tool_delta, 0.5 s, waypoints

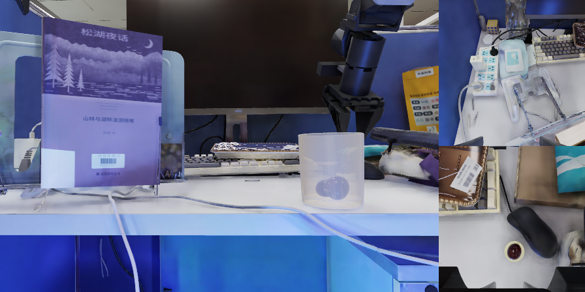R 274 -16 579, -2 84 55, 100 -1 5, 36. L -303 -198 377, 1 67 75, 100 0 -1, 74. Camera 73, 0 -1 100, 100 1 0

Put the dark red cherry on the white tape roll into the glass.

R512508539499501502501 L500500500
